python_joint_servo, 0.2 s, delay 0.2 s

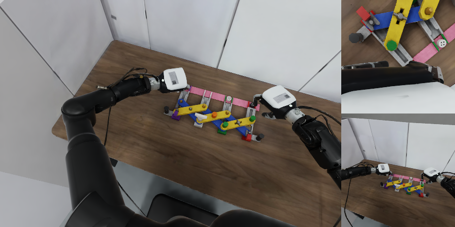R joints -43 -40 48 4 -38 1 21, 522 -132 91, -1 18 -98, 64 76 13, 37, tips -47 130 169, -44 182 167, -39 122 101, -55 121 97, -76 122 92. L joints -50 51 -71 24 47 -13 16, 529 217 60, 28 -1 -96, 35 -93 11, 19, tips 28 138 173, 26 173 173, 27 120 107, 46 120 106, 67 124 106. Camera 56 99 807, 42 13 -90, 31 -95 0
right.servo_j([-0.757, -0.702, 0.844, 0.074, -0.670, 0.013, 0.374])
right.gripper.move(0.037)
right.move_thumb(-0.047, 0.130, 0.169)
right.move_index(-0.044, 0.182, 0.167)
right.move_middle(-0.039, 0.122, 0.101)
right.move_ring(-0.055, 0.121, 0.097)
right.move_little(-0.076, 0.122, 0.092)
left.servo_j([-0.878, 0.894, -1.243, 0.411, 0.812, -0.231, 0.283])
left.gripper.move(0.019)
left.move_thumb(0.028, 0.138, 0.173)
left.move_index(0.026, 0.173, 0.173)
left.move_middle(0.027, 0.120, 0.107)
left.move_ring(0.046, 0.120, 0.106)
left.move_little(0.067, 0.124, 0.106)

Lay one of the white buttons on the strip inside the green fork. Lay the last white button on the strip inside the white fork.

right.servo_j([-0.516, -0.997, 0.684, -0.182, -0.566, 0.066, 0.264])
right.gripper.move(0.045)
left.servo_j([-1.040, 0.573, -1.323, 0.751, 0.829, -0.331, 0.343])
left.gripper.move(0.000)
left.move_thumb(0.028, 0.138, 0.174)
